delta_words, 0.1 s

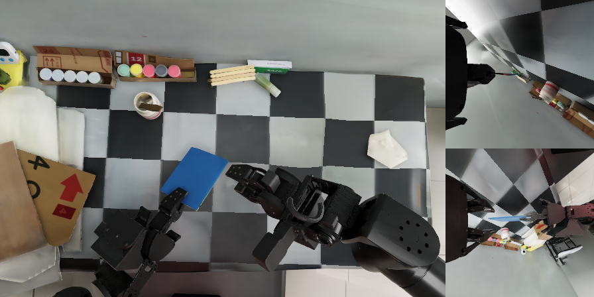R 57 667 -18, -71 65 28, -40 -69 60, 40. L -66 726 -56, 55 26 79, -38 -76 52, 2. Camera 862, 4 100 7, 100 -4 0

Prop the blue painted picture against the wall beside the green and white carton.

R left 7 down 5 away 3 tipaway 1 ccw 1 close 1 L right 4 up 4 away 12 tipnear 1 tipright 1 close 2
